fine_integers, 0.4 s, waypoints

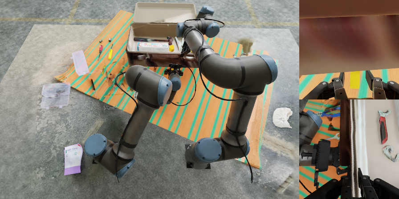R 650 -192 186, -18 34 -92, 98 -1 -19, 16. L 648 -150 24, 85 -6 -53, -7 -100 0, 50. Camera -173 -10 1034, 47 3 -88, 4 -100 -1
65034,-19163,18574,-19934,-19117,-1512,1552,64778,-15025,2367,27177,-1026,15054,4960

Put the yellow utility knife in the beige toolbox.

65144,-19049,18872,-19924,-19117,-1588,0,65128,-14987,1632,27205,-1033,15028,940
